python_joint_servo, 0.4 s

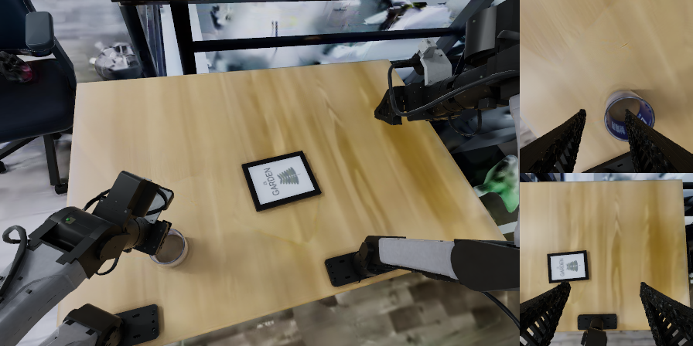R joints -15 76 98 -85 -6 -11, 268 -359 303, 47 -1 -89, -4 -100 -1, 94. L joints -35 63 43 -53 -4 -3, 186 193 86, 27 -11 -96, -53 -85 -5, 55. Camera 5 57 678, 41 -21 -89, -24 -96 12
right.servo_j([-0.254, 1.330, 1.717, -1.482, -0.098, -0.194])
right.gripper.move(0.094)
left.servo_j([-0.616, 1.100, 0.745, -0.926, -0.070, -0.046])
left.gripper.move(0.055)

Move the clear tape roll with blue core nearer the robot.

left.servo_j([-0.621, 1.087, 0.882, -1.128, -0.070, -0.060])
left.gripper.move(0.056)
